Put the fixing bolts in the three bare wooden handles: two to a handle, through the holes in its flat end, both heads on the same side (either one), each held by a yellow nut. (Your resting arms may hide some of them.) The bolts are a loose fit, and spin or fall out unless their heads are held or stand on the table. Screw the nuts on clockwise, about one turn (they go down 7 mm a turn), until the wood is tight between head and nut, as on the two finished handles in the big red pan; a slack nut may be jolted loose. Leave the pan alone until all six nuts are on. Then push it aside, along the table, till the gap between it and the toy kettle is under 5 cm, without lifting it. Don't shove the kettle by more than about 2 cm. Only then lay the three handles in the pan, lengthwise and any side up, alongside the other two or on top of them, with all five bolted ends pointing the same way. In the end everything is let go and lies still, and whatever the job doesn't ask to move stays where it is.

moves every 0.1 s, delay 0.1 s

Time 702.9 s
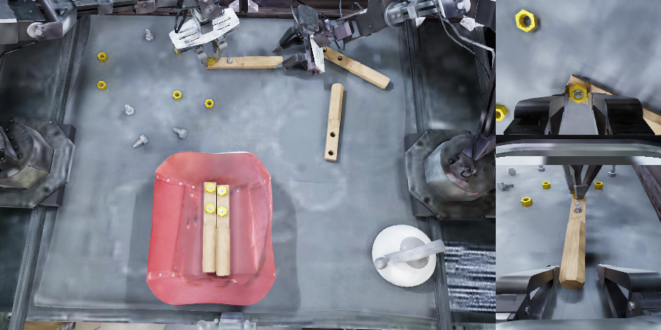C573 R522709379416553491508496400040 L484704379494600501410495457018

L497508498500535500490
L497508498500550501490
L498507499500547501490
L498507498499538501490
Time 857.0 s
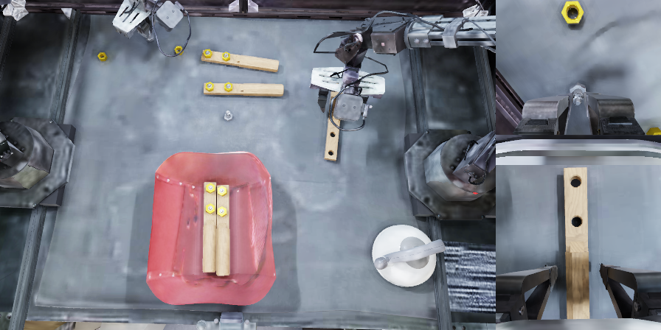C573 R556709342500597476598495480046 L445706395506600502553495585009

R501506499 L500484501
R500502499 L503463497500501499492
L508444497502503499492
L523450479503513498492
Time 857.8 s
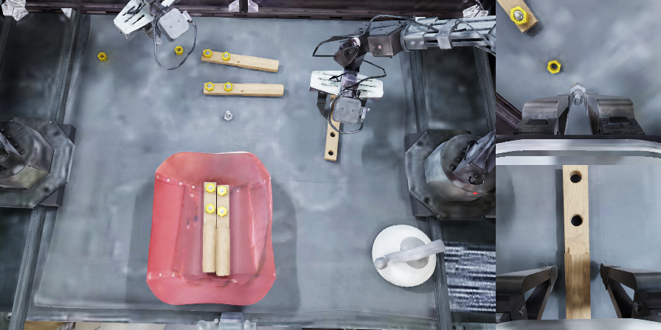C573 R556710342500597476598495480046 L455692379506600499573496568009

L542494442501528499492
L542495442501528499492
L542495442501527499492
L542501443501527499492
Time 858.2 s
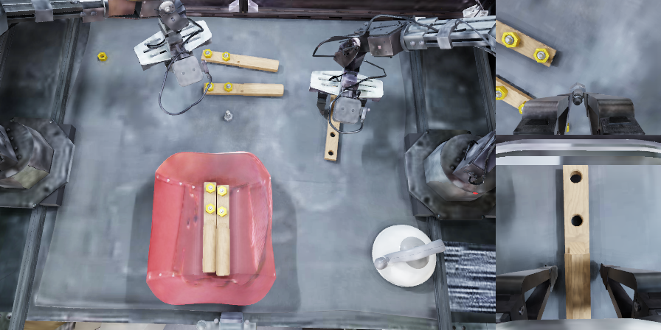C573 R556710342500597476598495480046 L468691357505600497592496539009

L543506446501527499492
L533523462500519499492
L522537477500512499492
L511533493501505499492
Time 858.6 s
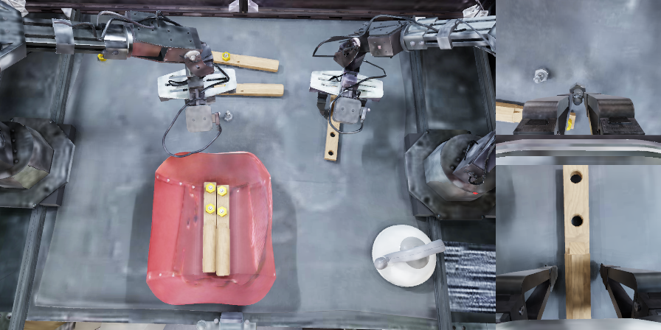C573 R556710342500597476598495481046 L479696339505600495599496511009

L504524499
L500515501
L499510501
L500505501
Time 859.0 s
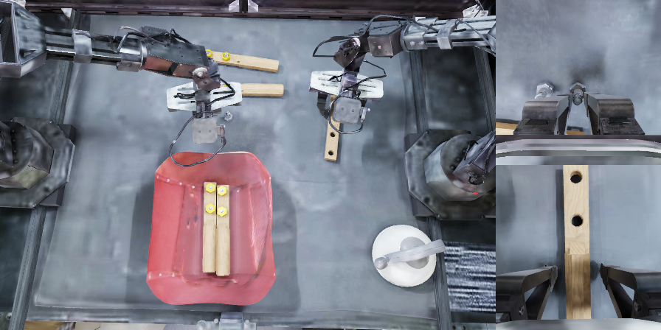C573 R556710342500597476598495481046 L481704338506600496599495509009

L499503501
L499502501
L499502501
L499502501
L499501502
hold
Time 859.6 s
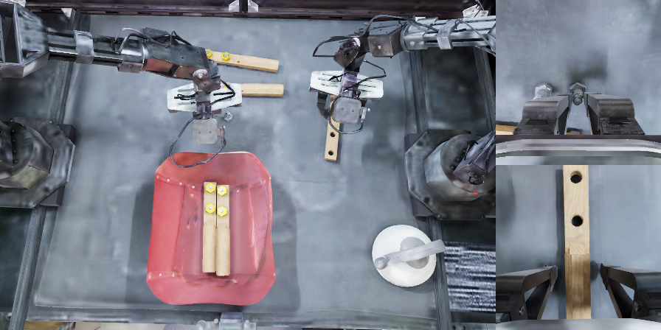C573 R556710342500597476598495481046 L481705338506600496600495508009

hold
hold
R500500500500501500460 L500501500500500500524
R500500500499501500460 L500500500500500500524
R500500500499501500467 L500500500500500500518
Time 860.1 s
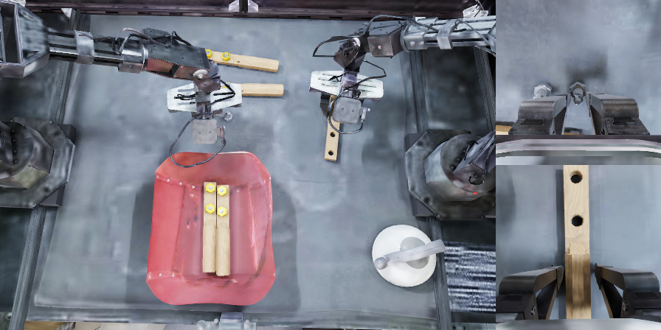C573 R556710342500597476598495481030 L481705338505600496600495508021

R501500500500500500475
R500500501500501500475 L500491500
R500500501500501500475 L500483500
R501493500 L496464504500491499500
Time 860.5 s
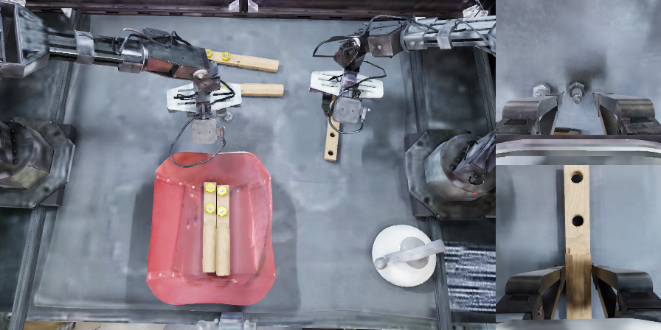C573 R556710342500597476598495481026 L480705338504600496600496508031

R500486500 L494444508501483498500
R499467501 L483452517501463497500
R497449504 L472469525501448497500
R486445508502515502490 L464486529501440498500
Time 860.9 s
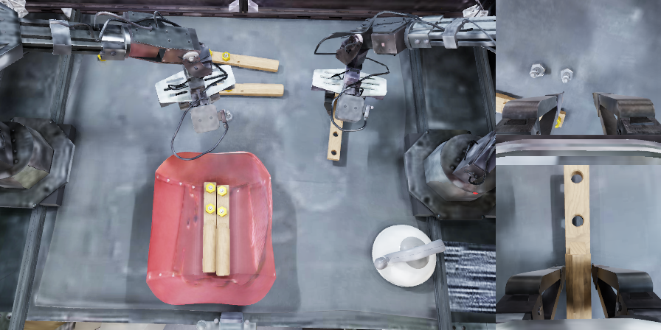C573 R557705341502596474598493480026 L476693339504600497593497537031

R476450511502530502490 L460492529501439498500
R466467515502543502490 L460494527501439498505
R461481517502550502490 L460494527501439498505
R457490517502553503490 L461495527501439499500
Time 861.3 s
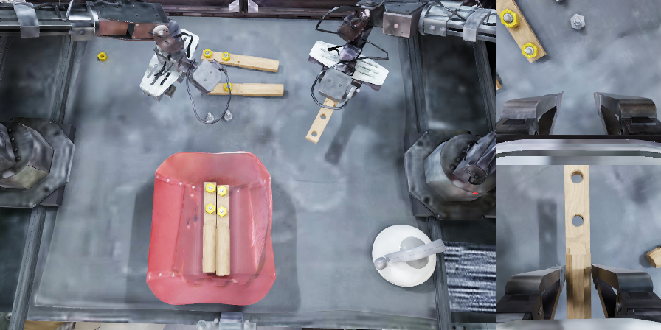C573 R551692344492597475581492443026 L465691349505600502541497591034

R455494517502553503490 L460496528501438499500
R457500515502549502490 L460496527501439499500
R459503516503546502490 L459496527501439499500
R470508512503530502490 L460496527502439499500
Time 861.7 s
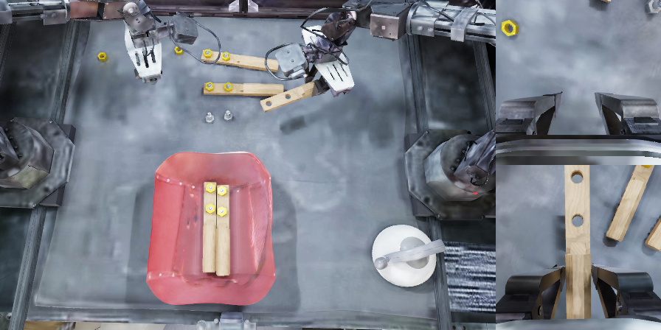C573 R539692348480597486527491404026 L452691360501600504465496594036

R481510508503514503490 L459497527501438499500
R489505506503504503490 L459497527502439499506
R493500504502502502490 L458497528501439499506
R495498502 L459497528501439500500
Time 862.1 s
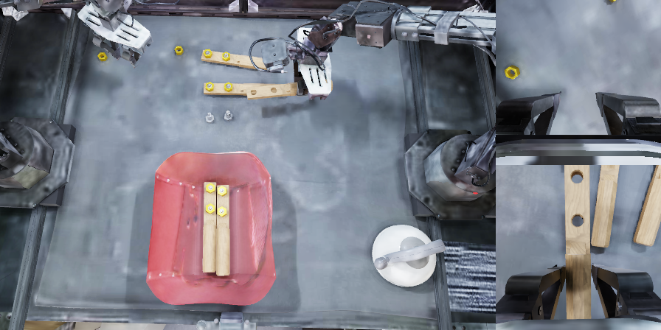C573 R534695351477597491508493401026 L438691371497600505410496543039

R496497501 L459498527501439500500
R495496501 L459499525501440500500
R496497501 L460500525501442500500
R496497501 L471506519501460500500
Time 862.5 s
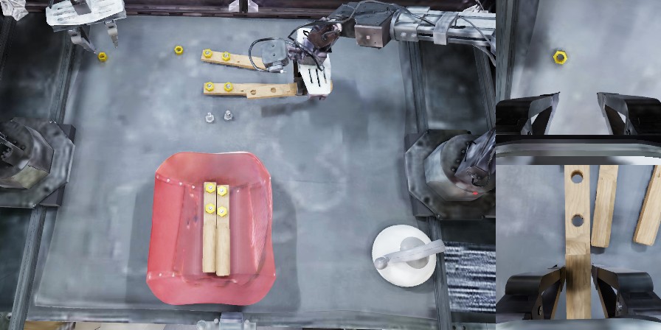C573 R534696351477597492508493401026 L423691382495600501405495468041

R497497501 L482512511501477500500
R497497501 L492511504501490500500
R498497501 L496507502500495500500
R498497501 L497503502
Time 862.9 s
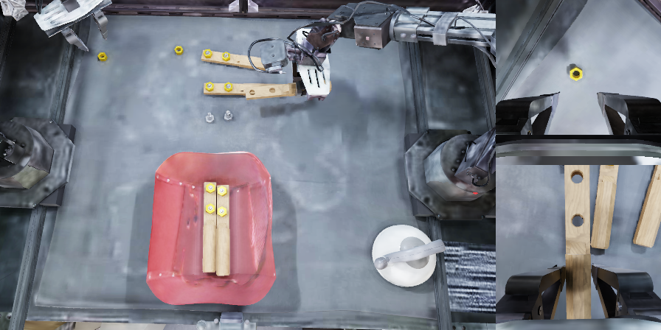C573 R533696351477597492508494400026 L417693385495600501418496443041

R499497501 L496502502
R499497501 L497502502
R499498501 L497501502
L498501502
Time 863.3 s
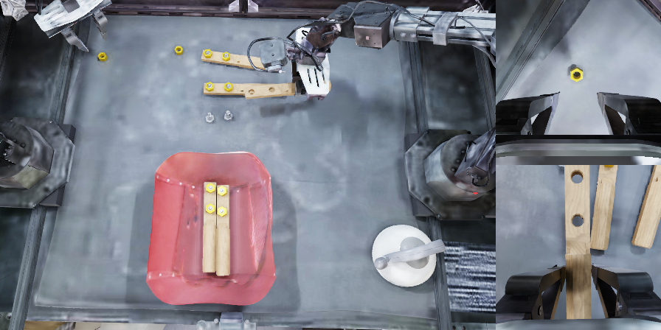C573 R533695351477597492508494400026 L417694385495600500418496442041

L498501501
hold
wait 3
R492501497 L500508500
R485502495 L500515500
